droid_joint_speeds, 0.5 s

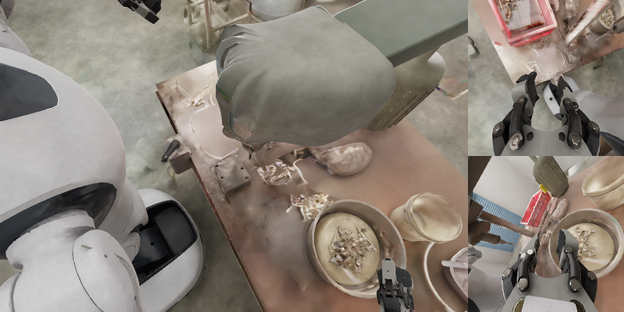R joints -84 -33 117 -67 27 -33 73, 442 -518 225, 76 62 -20, 31 -61 -73, 35. L joints 70 -12 -113 -132 -19 20 -78, 342 235 391, 49 -45 -74, -47 -86 21, 35. Camera 175 -337 771, 25 35 -90, 82 -58 0

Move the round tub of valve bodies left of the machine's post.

[-0.01, 0.02, -0.13, 0.19, 0.35, 0.13, -0.01, 0.72, 0.18, 1.05, -0.03, 0.16, -1.06, -0.12, 0.51, 0.72]
